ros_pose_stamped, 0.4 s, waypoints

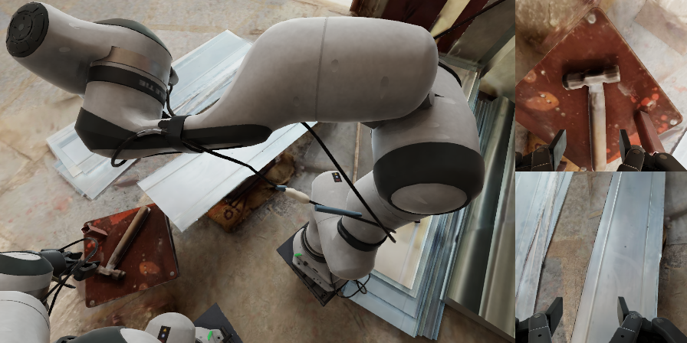R 466 -66 602, 23 -29 -93, -94 -31 -14, 64. L 390 327 342, 12 -22 -97, 89 46 1, 61. Camera 3 3 1115, 34 -28 -90, -64 -77 0
right_pose: {position: {x: 0.4663, y: -0.0660, z: 0.6021}, orientation: {x: 0.788, y: -0.586, z: 0.182, w: 0.049}}
right_gripper: {position: 0.0637}
left_pose: {position: {x: 0.3904, y: 0.3270, z: 0.3418}, orientation: {x: 0.516, y: 0.847, z: -0.064, w: 0.112}}
left_gripper: {position: 0.0613}

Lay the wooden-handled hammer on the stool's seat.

finished: true
